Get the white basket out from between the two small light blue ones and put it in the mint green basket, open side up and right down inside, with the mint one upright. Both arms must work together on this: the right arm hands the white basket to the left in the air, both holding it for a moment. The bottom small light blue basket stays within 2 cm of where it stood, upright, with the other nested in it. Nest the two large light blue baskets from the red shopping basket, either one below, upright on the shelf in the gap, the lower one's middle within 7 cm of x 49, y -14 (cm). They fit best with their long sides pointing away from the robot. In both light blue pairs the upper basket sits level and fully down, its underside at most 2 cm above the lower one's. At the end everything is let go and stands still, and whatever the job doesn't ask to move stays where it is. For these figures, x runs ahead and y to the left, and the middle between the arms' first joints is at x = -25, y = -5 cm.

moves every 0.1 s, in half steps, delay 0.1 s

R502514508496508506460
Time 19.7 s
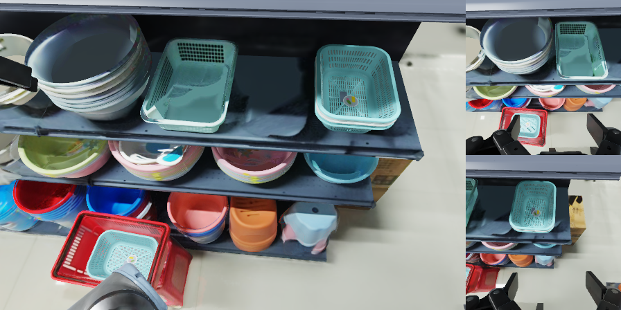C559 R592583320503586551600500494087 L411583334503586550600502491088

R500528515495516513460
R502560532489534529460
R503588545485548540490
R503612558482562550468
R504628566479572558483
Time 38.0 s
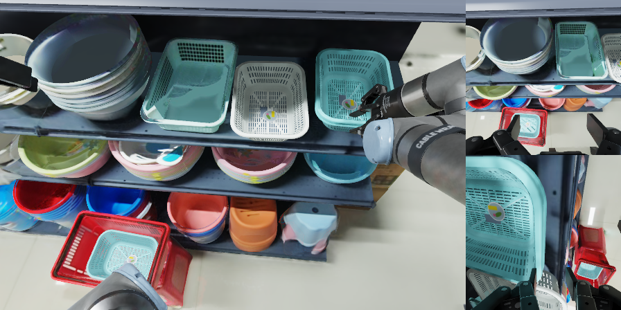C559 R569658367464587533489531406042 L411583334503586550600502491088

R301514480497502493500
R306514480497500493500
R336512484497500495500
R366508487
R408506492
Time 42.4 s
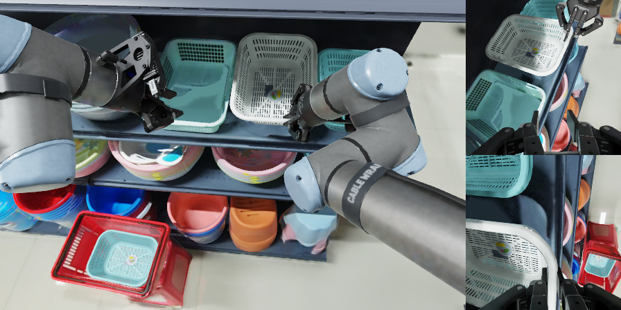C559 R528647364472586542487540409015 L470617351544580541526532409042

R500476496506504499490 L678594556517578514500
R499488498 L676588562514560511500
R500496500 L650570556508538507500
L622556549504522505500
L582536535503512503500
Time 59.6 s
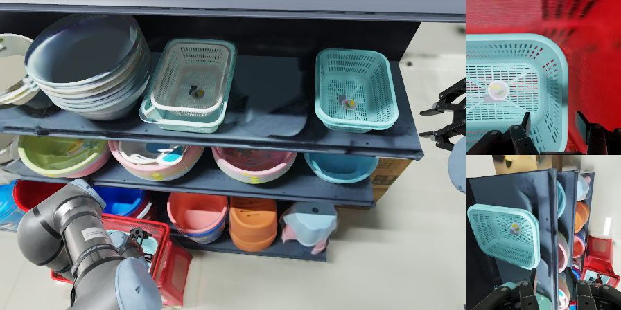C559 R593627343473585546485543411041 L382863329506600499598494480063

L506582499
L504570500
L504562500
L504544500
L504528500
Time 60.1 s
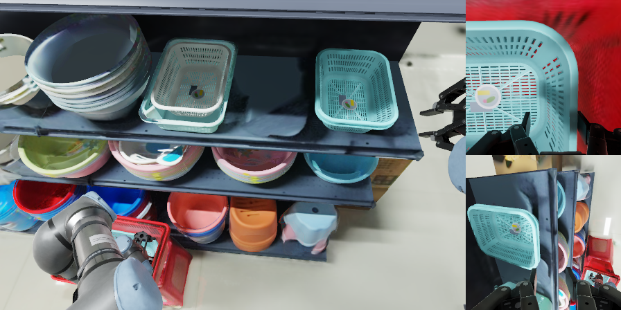C559 R593627343473585546485543411041 L383875329506600499598494480063

L504516498
L504508498
L502504499
hold
hold
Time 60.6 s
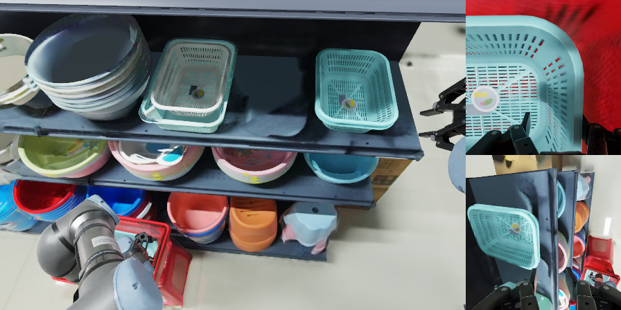C559 R593627343473585546485543411041 L383877329506600499598494480063

hold
hold
L502500499500500500460
L500500500500500500460
L500500500499500503460
L498500501
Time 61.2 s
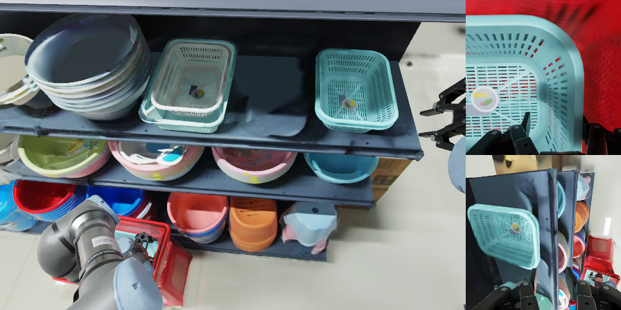C559 R593627343473585546485543411041 L383878329506600499598494480058

L495500503501500506460
L492500502502500508462
L488500503502500510475
L488500503502500510476
L488490503503500512476
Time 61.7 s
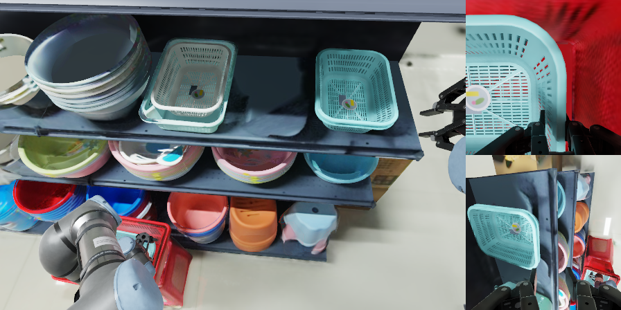C559 R593627343473585546485543411041 L383878329503600499598496479024

L488482503503500512490
L486470504503500512490
L486460504502498514490
L485440507503498516490
L486424509505500520490
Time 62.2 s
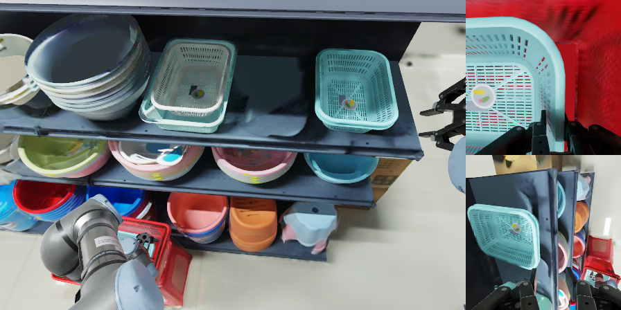C559 R593627343473585546485543411041 L382875328498600500598502479021

L490400507506500523490
L494380507505500526481
L500360504507500530481
L503346503507500530482
L503330503506500528490
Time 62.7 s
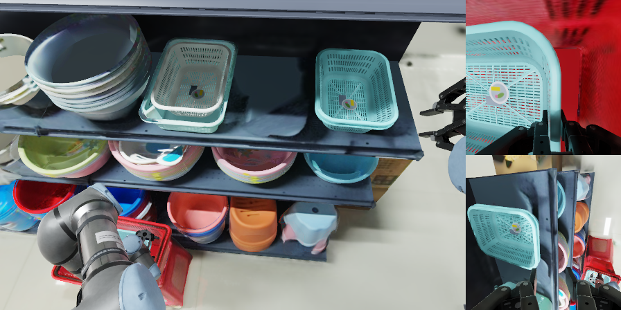C559 R593627343473585546485543411041 L382860329486599502597514480018

L501318502505500526490
L496306502506500523490
L494298501506500522490
L493298499504500518490
L491302500506500517490
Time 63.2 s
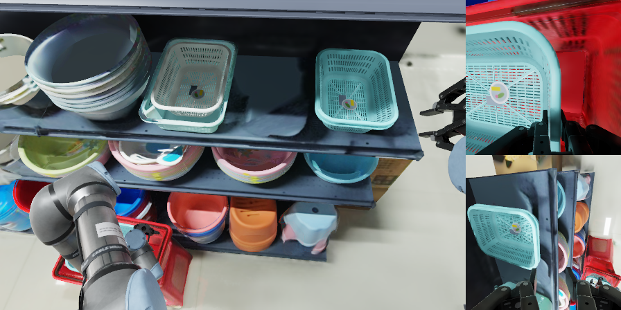C559 R593627343473585546485543411041 L382834328473596505594527480017

L493332499504500514490
L493362499503500512490
L494406501503500507490
L495440503
L495466504
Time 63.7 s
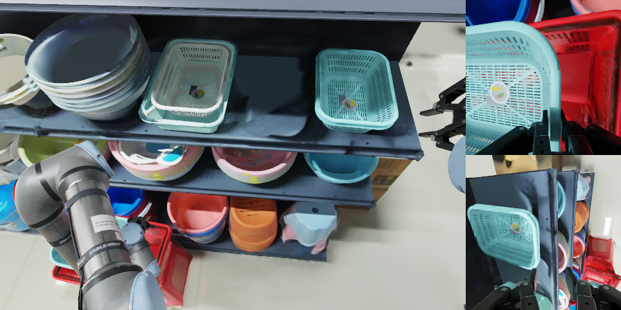C559 R593627343473585546485543411041 L382811327467594506592534480017

L495482504
L495490504
L495494504
L495494504
L497496503
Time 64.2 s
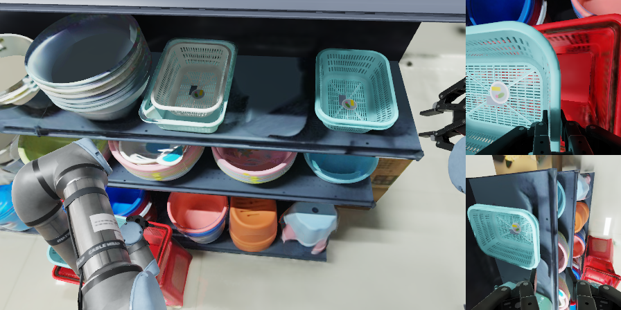C559 R593627343473585546485543411041 L381808328466594507592535481017

hold
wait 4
L510482498
L519460498
L539414498498498501490
L556374496501496502490
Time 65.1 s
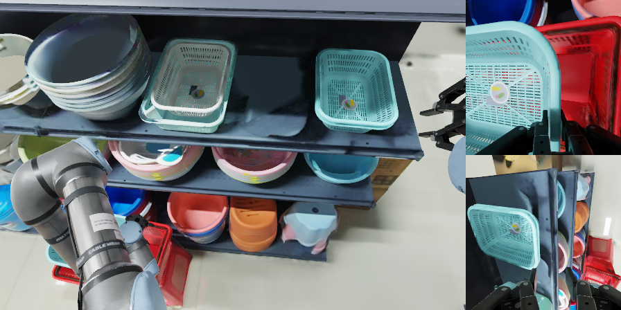C559 R593627343473585546485543411041 L382805328466594507592535481017

L571340496
L581318493501496502490
L585306494501496502490
L589300492499496503490
L591298491499494503490
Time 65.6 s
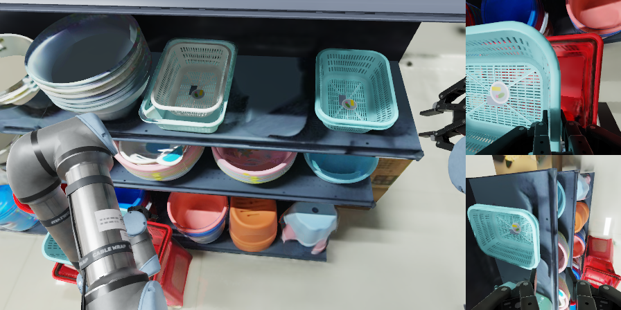C559 R593627343473585546485543411041 L392782328465593507592536483017

L592296490
L592294490
L592294488501496502490
L592294488501496502490
L592296488
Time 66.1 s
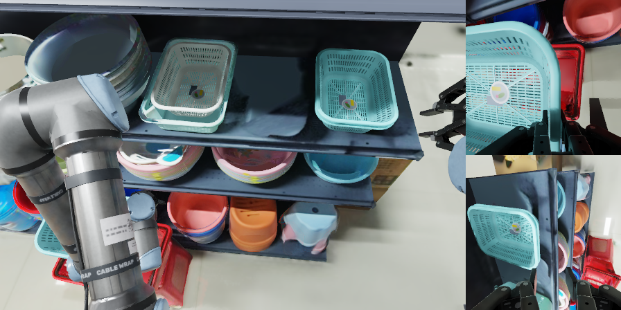C559 R593627343473585546485543411041 L405751327464593506592537485017

L591296487501494502490
L593296486
L593296486
L593296486499494503490
L591296487
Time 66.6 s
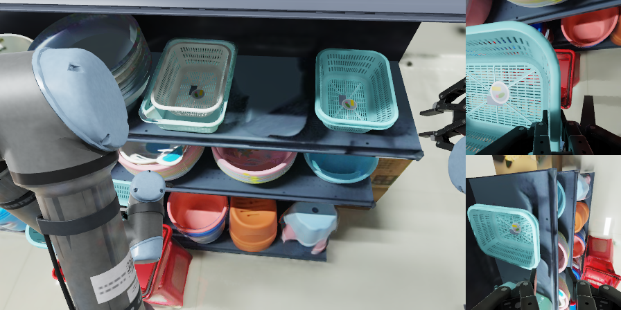C559 R593627343473585546485543411041 L419720326463593505592537487017

L591294487
L589292487501496502490
L591292487501496502490
L594294489
L598296492501500502490
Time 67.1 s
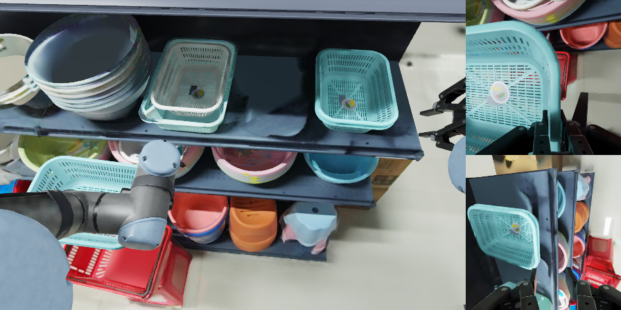C559 R593627343473585546485543411041 L432689325462592504592538489017

L609302498501508502490
L621308504502516504490
L637324511502528504490
L652336518503538505490
L667356528503552505490
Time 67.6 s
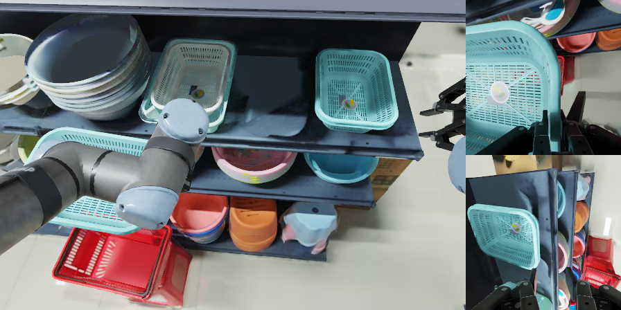C559 R593627343473585546485543411041 L449661326461592507590540484017

L680374536503562505490
L691392546503572505490
L698408551503580507490
L700424561503588507490
L702434569503596507490
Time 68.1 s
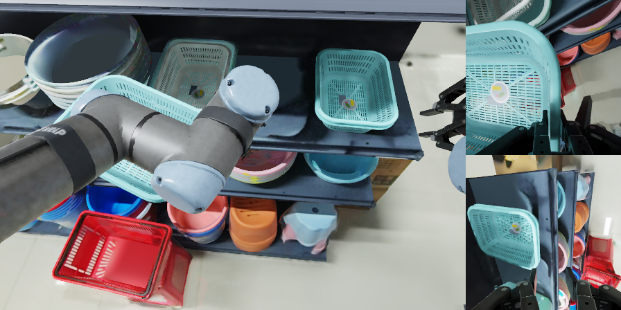C559 R593627343473585546485543411041 L476642332463590521580543457017

L687450585503602505490
L673462598503606505490
L646480611502610504490
L626496620502610504490
L604510628502612504490
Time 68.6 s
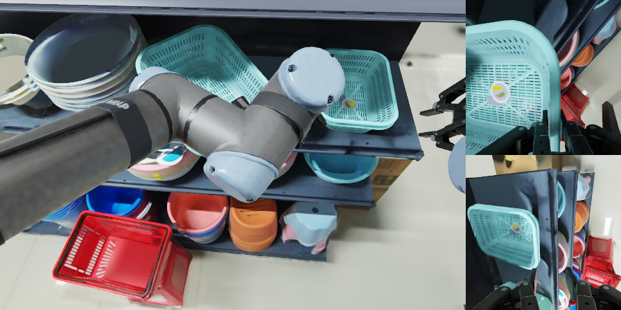C559 R593627343473585546485543411041 L503635345477589539546545423017

L587520636501610502490
L571548628496598502490
L556574620491586500490
L540598596487562500490
L526616574482540499490
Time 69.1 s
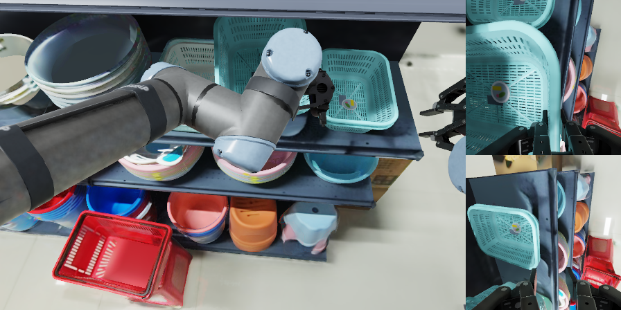C559 R593627343473585546485543411041 L516639364499590544500544410017

L516622554480522500490
L510622540478512501490
L505608526480506500490
L503594516485502500490
L502576508487502500490
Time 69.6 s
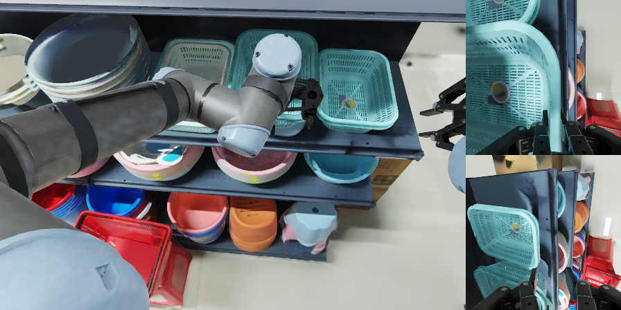C559 R593627343473585546485543411041 L518656372504594534487535407017

L502564504489500501490
L503544503494500501490
L503528501
L503516501
L503508501
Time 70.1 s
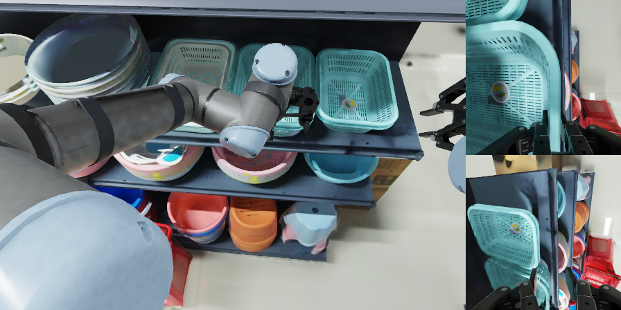C559 R593627343473585546485543411041 L518665373504595530487530405017

L503506501
L503504501
hold
hold
hold
hold
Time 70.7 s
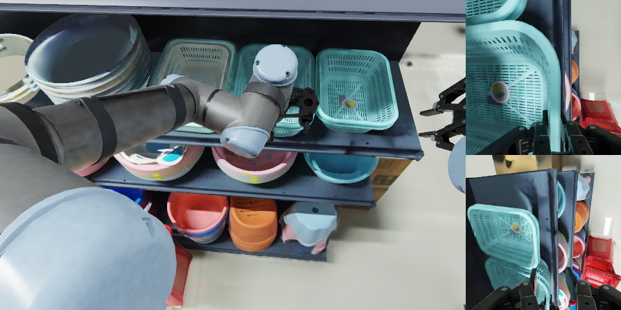C559 R593627343473585546485543411041 L518666373504595530487530405017

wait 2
L499500498500500500528
L499498498500500500528
L499498498500500500528
L499498498500500500528
L498480492500500500524
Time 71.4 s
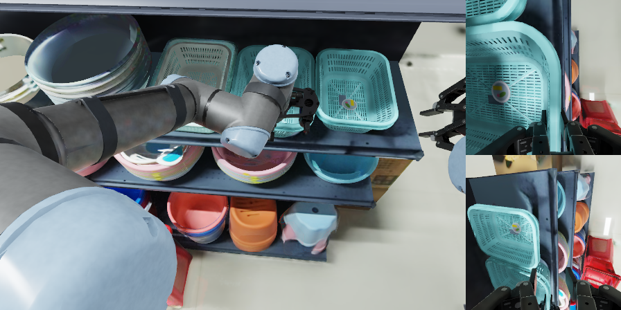C559 R593627343473585546485543411041 L518666373504595530487530405028

L497460488500500500508
L496434478
L495414471
L494408439
L491408409
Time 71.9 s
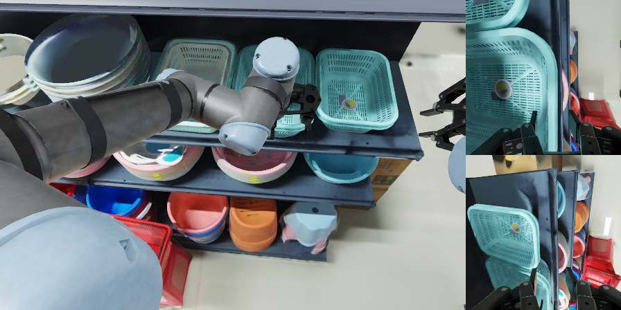C559 R593627343473585546485543411041 L518659370504596529487530405045

L491426400
L490446399
L491466425
L493480451
L496490473
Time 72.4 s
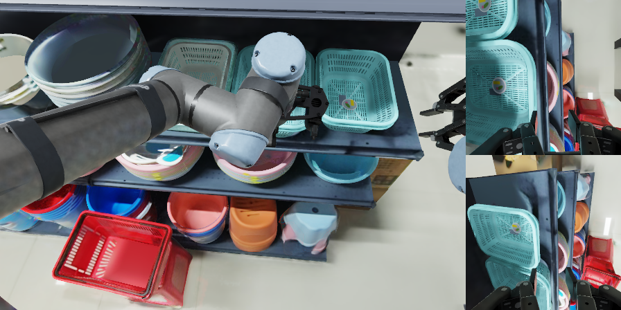C559 R593627343473585546485543411041 L517649357504595530487530405045

L497494488
L499498494
hold
hold
hold
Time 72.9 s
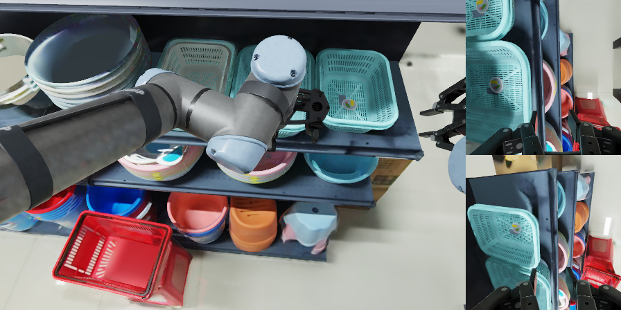C559 R593627343473585546485543411041 L517648355504595530487530405045

hold
hold
hold
hold
hold
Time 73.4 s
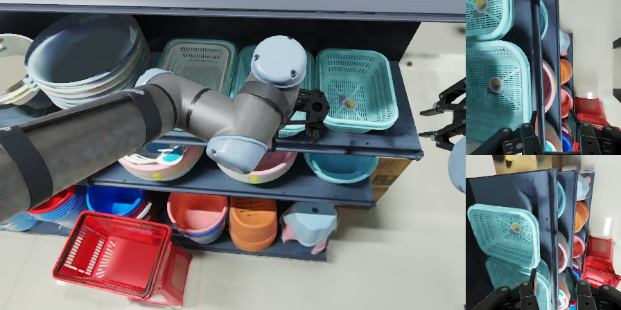C559 R593627343473585546485543411041 L517648355504595530487530405045

hold
hold
hold
hold
hold
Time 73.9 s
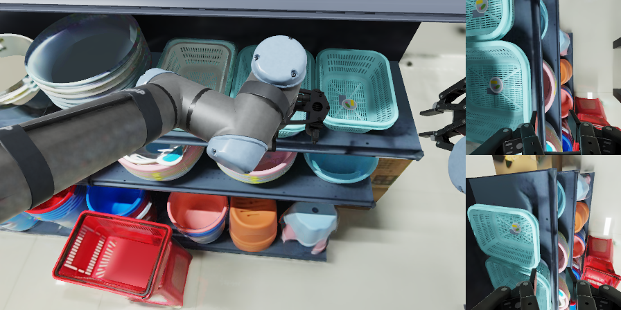C559 R593627343473585546485543411041 L517648355503595530487530405045

hold
hold
hold
hold
hold
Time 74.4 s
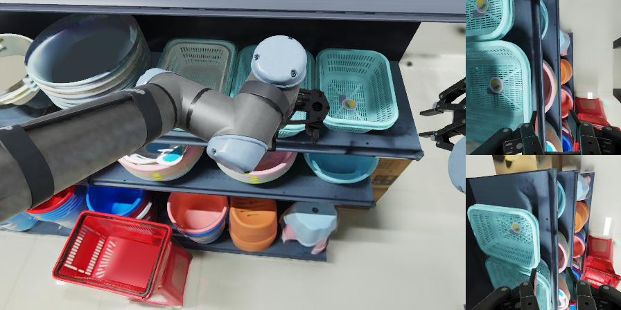C559 R593627343473585546485543411041 L517648355504595530487530405045

done
